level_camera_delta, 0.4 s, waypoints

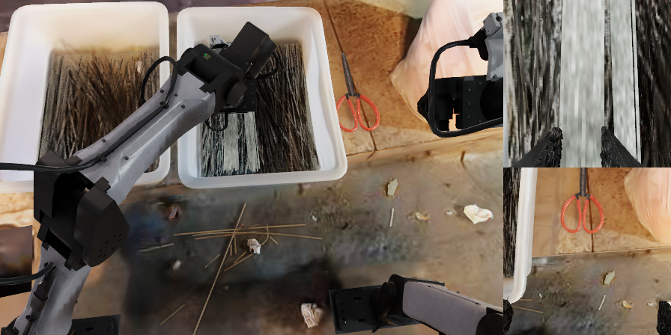R 326 440 265, -5 89 46, 99 0 11, 94. L -4 640 380, 4 90 43, 100 -6 3, 27. Camera 743, 6 94 34, 100 -6 0

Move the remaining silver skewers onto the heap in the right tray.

R500500500 L498525510506494508473
